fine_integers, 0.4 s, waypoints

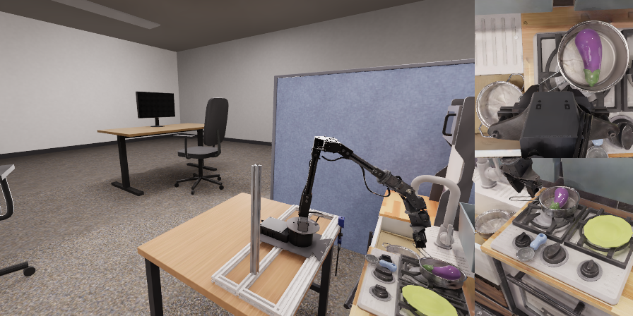R 324 105 84, 37 0 -93, -2 -100 -1, 34. Camera 262 -714 477, -59 77 -22, 79 61 0
32377,10521,8422,-30791,336,-5881,3372

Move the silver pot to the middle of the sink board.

27055,19575,6595,-30620,901,-6884,3325
